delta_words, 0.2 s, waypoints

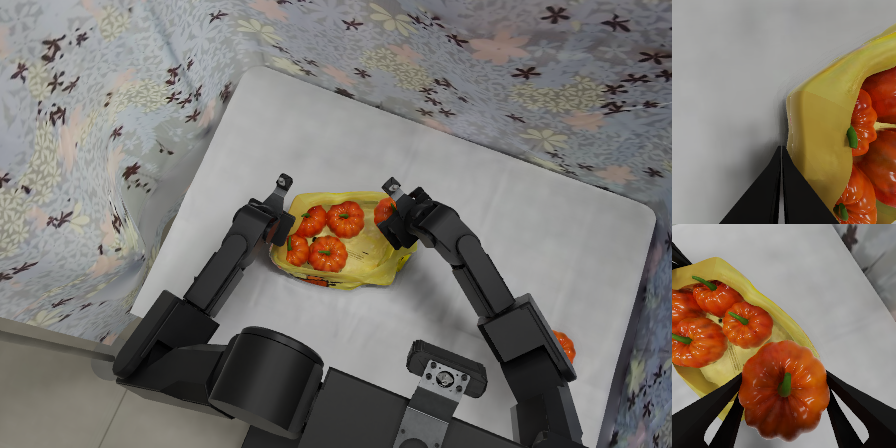R 129 1197 382, -40 82 40, 70 0 71, 76. L -120 1248 385, 17 93 34, 89 0 -46, 1. Camera 1297, 1 96 29, 100 -1 0

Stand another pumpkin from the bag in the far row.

R right 1 up 5 away 2 tipaway 1 close 11 L up 2 away 1 tipaway 0 close 1
